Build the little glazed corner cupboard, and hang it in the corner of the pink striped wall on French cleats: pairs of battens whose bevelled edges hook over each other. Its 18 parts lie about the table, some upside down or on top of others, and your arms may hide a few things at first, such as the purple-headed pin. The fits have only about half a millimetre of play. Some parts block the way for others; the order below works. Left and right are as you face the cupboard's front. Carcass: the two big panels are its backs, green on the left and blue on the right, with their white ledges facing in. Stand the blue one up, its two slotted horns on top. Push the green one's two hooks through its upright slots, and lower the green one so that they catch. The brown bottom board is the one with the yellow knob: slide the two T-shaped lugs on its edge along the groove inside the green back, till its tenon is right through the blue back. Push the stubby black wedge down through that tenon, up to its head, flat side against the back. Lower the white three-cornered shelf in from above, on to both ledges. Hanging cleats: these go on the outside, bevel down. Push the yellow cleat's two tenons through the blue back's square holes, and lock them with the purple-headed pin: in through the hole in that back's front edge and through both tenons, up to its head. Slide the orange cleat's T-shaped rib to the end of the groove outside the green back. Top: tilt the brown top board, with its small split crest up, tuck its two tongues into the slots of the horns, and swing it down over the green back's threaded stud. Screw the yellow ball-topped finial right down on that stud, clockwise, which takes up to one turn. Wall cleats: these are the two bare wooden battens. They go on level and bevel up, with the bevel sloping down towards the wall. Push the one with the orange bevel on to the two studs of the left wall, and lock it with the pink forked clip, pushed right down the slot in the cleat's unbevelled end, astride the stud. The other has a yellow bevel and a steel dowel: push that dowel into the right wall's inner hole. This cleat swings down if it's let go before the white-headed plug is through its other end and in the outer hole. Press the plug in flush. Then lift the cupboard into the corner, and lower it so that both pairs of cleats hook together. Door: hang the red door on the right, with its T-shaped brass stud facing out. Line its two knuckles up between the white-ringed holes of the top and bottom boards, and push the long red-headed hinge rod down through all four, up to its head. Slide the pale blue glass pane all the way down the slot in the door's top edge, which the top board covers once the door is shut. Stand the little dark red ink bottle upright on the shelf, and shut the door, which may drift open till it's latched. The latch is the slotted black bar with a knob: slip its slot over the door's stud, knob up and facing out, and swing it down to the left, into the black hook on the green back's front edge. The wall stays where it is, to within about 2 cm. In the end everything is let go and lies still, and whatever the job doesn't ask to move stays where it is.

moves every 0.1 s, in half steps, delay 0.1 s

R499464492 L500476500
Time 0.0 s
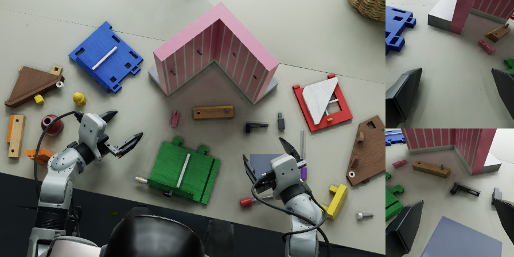C575 R537722298461534585591497542084e546701212 L464728314568533565573478436083e429705239

R498428484 L500452500
R497428456496496501500 L493444481499502504500
R498452435492494503500 L487450462498502505500
R499472424492492503500 L483458453496504508500
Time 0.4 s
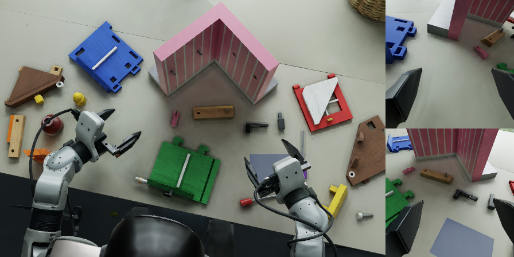C575 R537713292460537584590499544084e547698208 L463721311567536564573480435083e426703237

R499468426491490499500 L481458445497506510500
R500464428488490496500 L478462438496508514500
R499464432485490495500 L479466435496508514500
R504458452478490493500 L480454437494510519500
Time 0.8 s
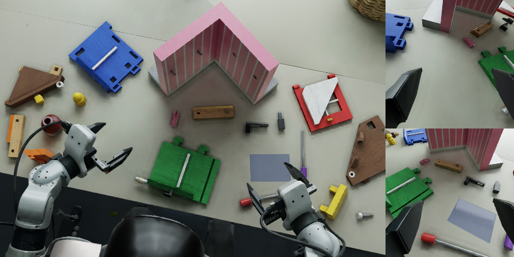C575 R537709280456542579587501549084e549692200 L460716302567542561572483433083e421698231

R509454471470490487500 L477444434492514526500
R513456512464496483500 L483440457490516531500
R517462541464502481500e592428612 L490440482490516531500
R514484533471506489500e561438582 L495460498492508520500
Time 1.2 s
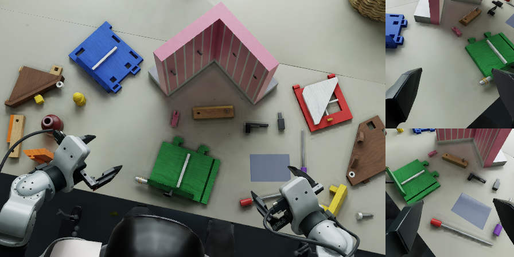C575 R538698281457559568583497555084e560682208 L457705294564557552566493425083e414689231

R515498535471508495500 L497472516489504517500e471450561
R514496550478510497500 L504474535491502516500e475438574
R518488564478510491500 L507470544490506519500
R515506537478510497500 L504484528488500508500
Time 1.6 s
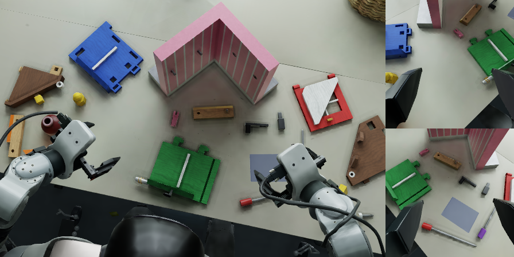C575 R539695288461568562583497555084e567673221 L458699297560565548562500422083e409681242

R513516512483508500500e504466518 L501492527489498506500
R511516500490506501500e501480497 L502494531491498505500
R508498504 L504490535494500506500e501448532
R506494506 L502492529494498502500
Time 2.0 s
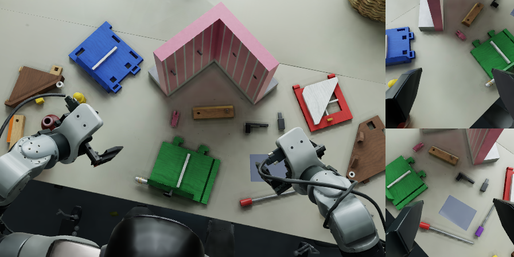C575 R540697291464574556584500554084e569667227 L460697302557570544560501420083e409673251

R508492506 L500492525496498501500
R510492505 L500490523
R508494506 L499490522498498501500
R506494504 L499492522498498501500
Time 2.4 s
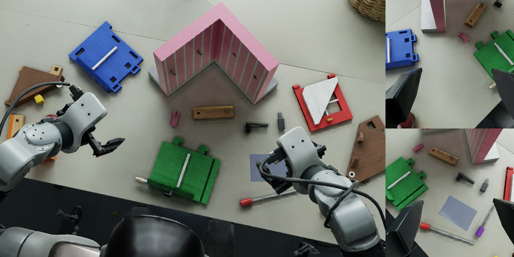C575 R540697291464574557585501552084e569667226 L461696306555572541559501420083e409666255

R503496503 L499490522499498503500
L498492518
L496496512
L494496508
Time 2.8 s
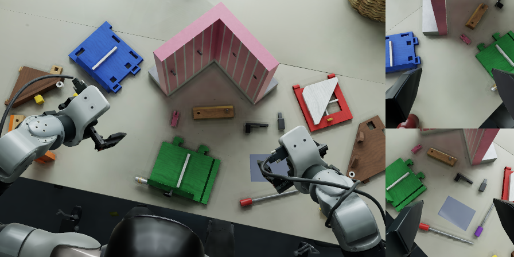C575 R541697291464574558585501552084e569666226 L462696308555574540559501419083e410663257

L494492508
L495490510
L493490511
L496492508
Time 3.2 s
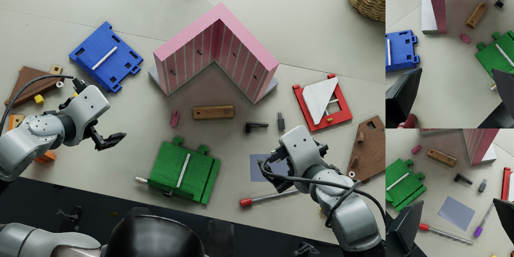C575 R541696291464574558586501552084e569666227 L461696308554574540559500420083e410663257

L498494505
L499496504
L499498503
hold
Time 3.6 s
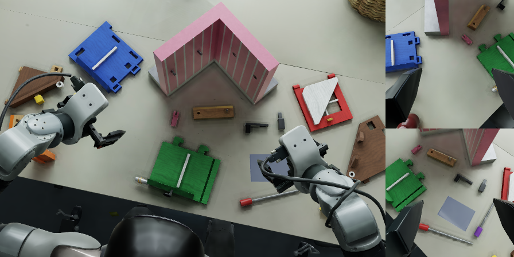C575 R541696291464574558586501552084e569666227 L461695309554573541560501420083e410663257

hold
hold
hold
R529502498497506499500 L472502510497494503500
R561504498493514498500 L444502522493486505500
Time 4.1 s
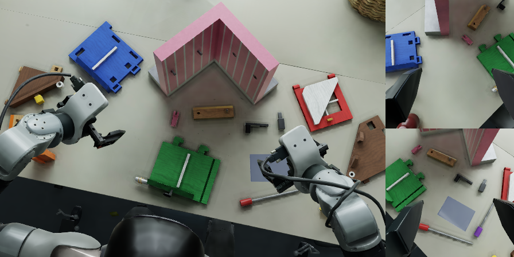C575 R541696291464574558586501552084e569666226 L461695309555573541560500420083e410662257

R585504500492518494500 L423502534494482508500
R560500502494512496500 L445498526498486505500
R559502500494512496500 L444500526498488505500
R567508498491516499500 L435502527496486506500
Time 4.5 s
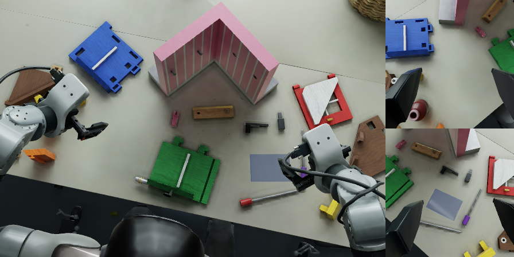C575 R552697291470577557590502544084e569663224 L450696313549576542567498426083e410660255

R586508497490520497500 L416506534494482508500
R560508496493514498500 L442508521496486506500
R562508495492512496500 L440506521496486508500
R568508495492514496500 L434506523494486508500
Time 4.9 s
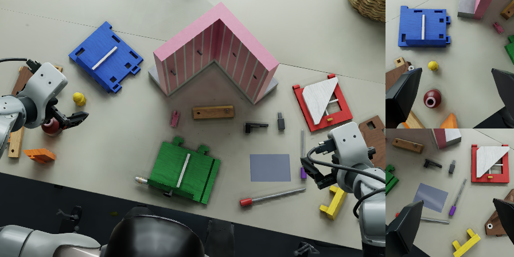C575 R563697291476579556593503536084e569661224 L440696317543579544573498431083e410659256

R583510494490518495500 L421508528493482509500
R561512493490514497500 L436518516490484508500
R554512491490512497500 L444524509488486508500
R547514490490510497500 L450518509490488508500
